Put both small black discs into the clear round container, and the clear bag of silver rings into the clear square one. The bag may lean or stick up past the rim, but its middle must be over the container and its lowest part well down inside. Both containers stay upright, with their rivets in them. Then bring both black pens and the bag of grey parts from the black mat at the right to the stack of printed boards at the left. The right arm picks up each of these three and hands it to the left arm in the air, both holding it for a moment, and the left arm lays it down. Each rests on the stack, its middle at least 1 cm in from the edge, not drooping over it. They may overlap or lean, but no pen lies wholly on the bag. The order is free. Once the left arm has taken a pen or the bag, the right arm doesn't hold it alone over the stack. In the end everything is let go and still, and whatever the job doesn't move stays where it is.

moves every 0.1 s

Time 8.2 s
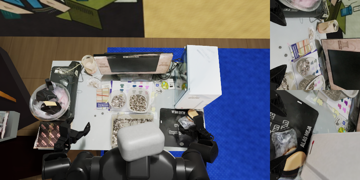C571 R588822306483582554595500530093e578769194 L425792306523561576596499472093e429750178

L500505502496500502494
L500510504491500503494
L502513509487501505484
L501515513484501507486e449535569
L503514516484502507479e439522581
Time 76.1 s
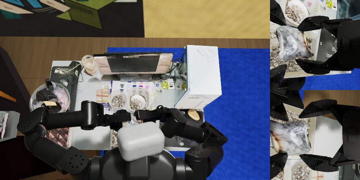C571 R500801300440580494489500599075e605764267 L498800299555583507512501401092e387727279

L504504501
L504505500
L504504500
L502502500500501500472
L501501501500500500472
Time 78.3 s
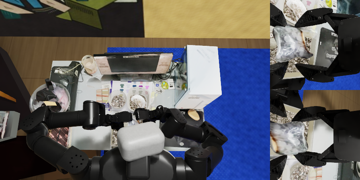C571 R499800300440580494488499599092e605764267 L499802299555583507511501401075e389728280

R503504501
R502502501
hold
hold
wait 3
L489501499
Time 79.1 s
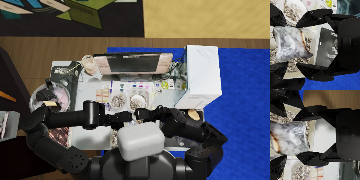C571 R500801300440580494489500599092e605764267 L499802300555583507511501401075e388727278

L478502498
L469504495
L467505494499499500490
L465506494499497499490
L466505494500495499490
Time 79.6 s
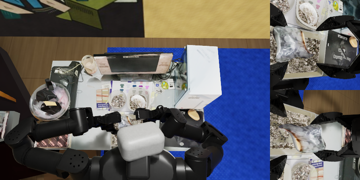C571 R500801300440580494489500599092e605764267 L483804299556583509514502401075e378720261

L465506492500492499490
L467506491501491498490
L465507491500490498490
L465507491500490498490
L465507492501490498490
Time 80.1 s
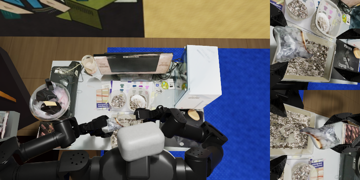C571 R500801300440580494489500599092e605764267 L467806296556580521529504404074e373709239

L465508492500490498490
L464508492500489498490
L464508493501489498490
L464508494501489499490
L464508494500489499490
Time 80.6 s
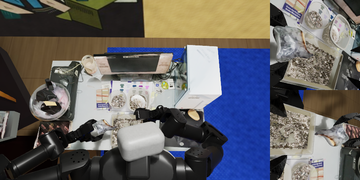C571 R500801300440580494489500599092e605764267 L450809293554577533546505411074e375699223

L465507494501489498490
L464508494501489498490
L464509494501489498490
L464508495501490498490
L464507494501490498490
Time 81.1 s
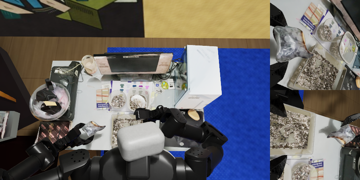C571 R500801300440580494489500599092e605764267 L433812290550574545561506421074e378694216

L464507494501489498490
L464507495501489498490
L465507495502489498490
L465507496502489498490
L465507495501490498490
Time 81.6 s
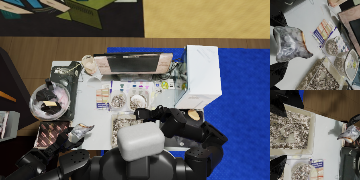C571 R500801300440580494489500599092e605764267 L415815288544571556575505434074e379695212

L464507496501490499490
L465507495502490498490
L465506495502489498490
L466507495501489498490
L467507496502490498490
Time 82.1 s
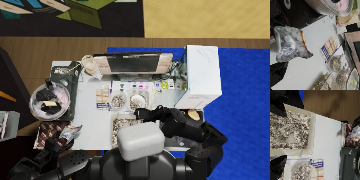C571 R500801300440580494489500599092e605764267 L398818285535567565586505449074e380698210

L467507496502491498490
L467508495501490498490
L467507496502490498490
L468507496502491498490
L467507496502490498490
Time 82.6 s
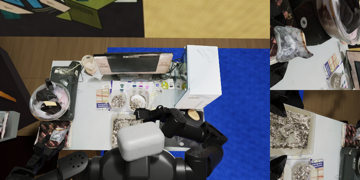C571 R500801300440580494489500599092e605764267 L380821282525564573594503465074e379704209

L467506496502490497490
L468507496502491497490
L467508497502491498490
L468509498502491498490
L471514501501493499490
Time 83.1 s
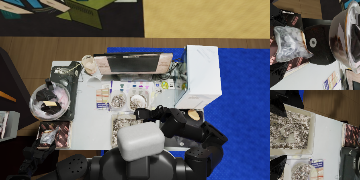C571 R500801300440580494489500599092e605764267 L363825279514561578598500482074e380712207

L474519503501495499490
L479524507
L481528508
L487524510e512538491
L490519508e514533487
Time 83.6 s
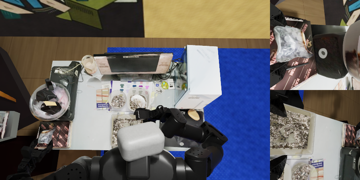C571 R500801300440580494489500599092e605764267 L355838280514562578599499483074e383727207

L492510507502498500490
L495507506
L500505502501499500519
L500502501501499500519e505506494
L501500501500500500516e504503495
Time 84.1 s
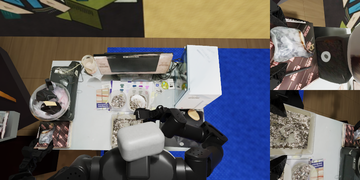C571 R500801300440580494489500599092e605764267 L353841281512561579599500485088e386734204

L500498503501500500508
L501498503
hold
hold
hold
L500488500
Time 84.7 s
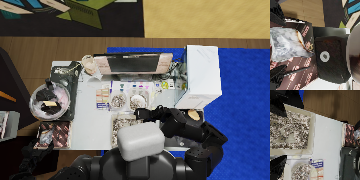C571 R500801300440580494489500599092e605764267 L353840282512560579599500485093e386733203

L499477500
L507468500
L514465500e498461485
L522469498e502465484
L521473498
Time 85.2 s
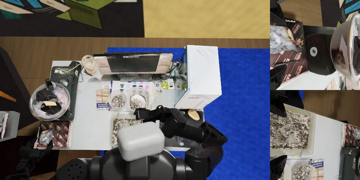C571 R500801300440580494489500599092e605764267 L358826282512560579599500485093e385718198

L524476497
L525477497
L521480497
L517484498
L509491498
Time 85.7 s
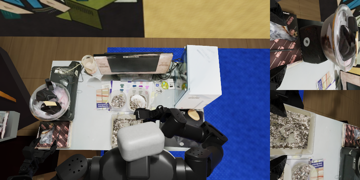C571 R500801300440580494489500599092e605764267 L368816281512560579599500485093e387707194

L504497499
hold
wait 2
R500501500e500501499
R499501502499502502500e500503494
R499502504498504504500e500507486
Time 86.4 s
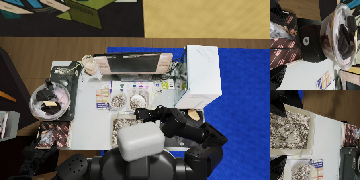C571 R500801300439579494490501600092e605765265 L369816281512560579599500485093e387706194

R500502509498507506500e499510477
R502504512498510508500e499512469
R507507514497512509500e500512462
R515512515497514508500e500511456
R524517516497517508500e499509450
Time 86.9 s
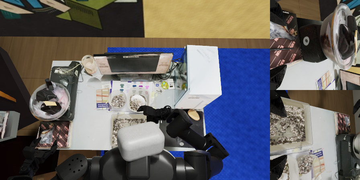C571 R502804307430571502506503600092e605770251 L369816281512560579599500485093e387706194

R533523514496519507500e499505445
R545529511495521504500e499500443
R556533507495521502500e500495441
R565536500496522500500e500488440
R575539493496522497500e501482440
